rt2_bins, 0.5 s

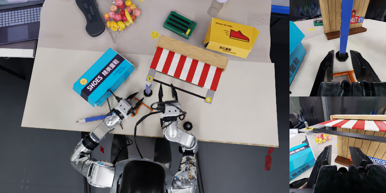R 344 -34 212, 97 23 -2, 23 -97 0, 36. L 315 71 69, 80 -57 -19, -58 -81 0, 31. Camera 154 24 919, 19 3 -98, 17 -99 1

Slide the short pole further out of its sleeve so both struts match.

0 109 124 116 113 140 159 147 85 162 141 152 149 105 168
